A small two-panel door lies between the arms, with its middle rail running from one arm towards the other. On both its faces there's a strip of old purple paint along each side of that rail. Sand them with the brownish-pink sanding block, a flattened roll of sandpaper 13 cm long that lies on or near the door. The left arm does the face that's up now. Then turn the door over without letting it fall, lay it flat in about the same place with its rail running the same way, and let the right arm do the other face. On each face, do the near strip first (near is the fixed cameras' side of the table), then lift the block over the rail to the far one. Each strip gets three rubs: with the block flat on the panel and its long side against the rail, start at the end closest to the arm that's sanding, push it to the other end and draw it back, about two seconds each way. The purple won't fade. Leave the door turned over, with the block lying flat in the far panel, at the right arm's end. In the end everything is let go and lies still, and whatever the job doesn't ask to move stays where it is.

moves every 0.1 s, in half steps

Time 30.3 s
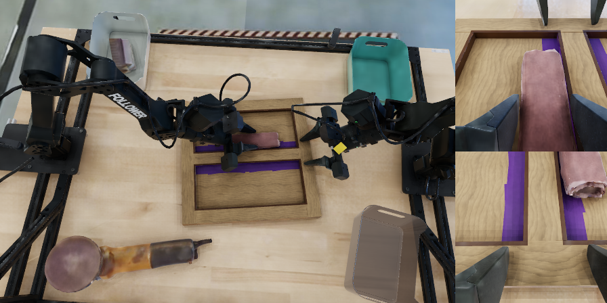C568 R550690323429570496494500600056 L520688331586551506507500400038

L467500499
L466502497
L466502497
L465502498
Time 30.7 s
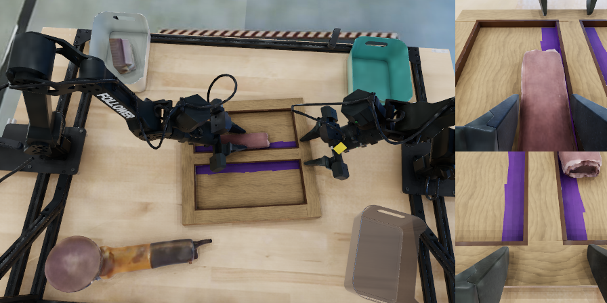C568 R550690323429570496494500600056 L513688331586550506507500400038

L465502498499500502490
L465502498
R503504499 L466502497
R503504499 L466502497
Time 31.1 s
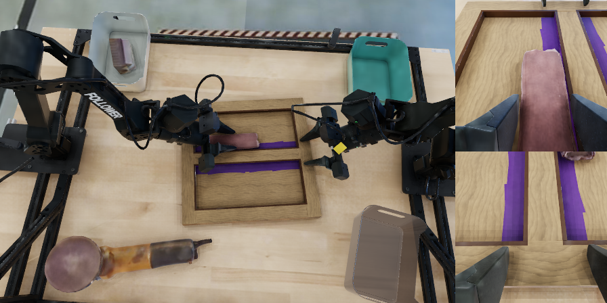C568 R550690323429570496494500600056 L506688331586551506507500400038

L466502497501500503490
L472500497
L479500498
L489498499
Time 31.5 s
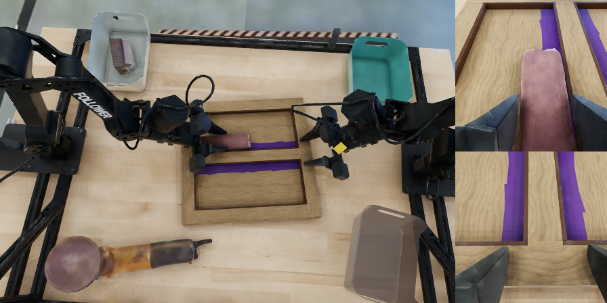C568 R550690323429570496494500600056 L502688330585552506507500400038

L496502500
hold
R503502499
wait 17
L507498499499500502490
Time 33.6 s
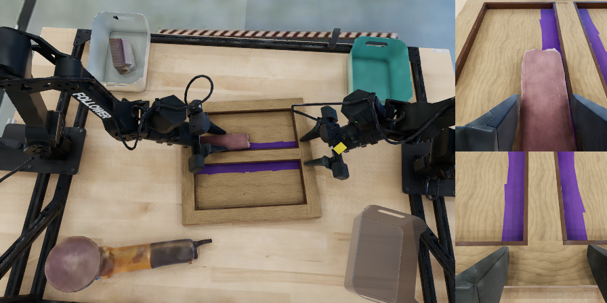C568 R550690323429570496494500600056 L502688330585552506507500400038

L516496499
L526498502
L532498503499500502490
L534498503
